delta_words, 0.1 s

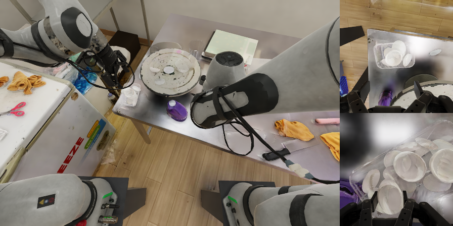R 145 637 297, 0 100 0, 95 0 -30, 52. L -215 530 427, 27 96 -6, 21 0 98, 89. Camera 688, -2 90 44, 100 2 0

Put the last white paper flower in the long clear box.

R right 0 open 13 L right 0 open 1
